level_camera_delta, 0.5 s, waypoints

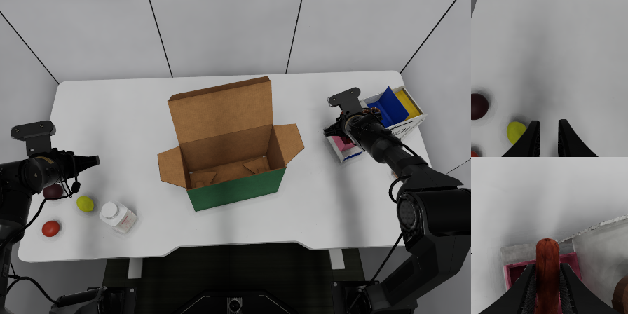R 314 758 464, 16 79 59, 93 -31 17, 16. L -367 651 288, -10 86 51, 98 0 20, 12. Camera 880, 0 91 42, 100 0 0

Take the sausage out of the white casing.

R504486414472507509487 L500500500500500500499
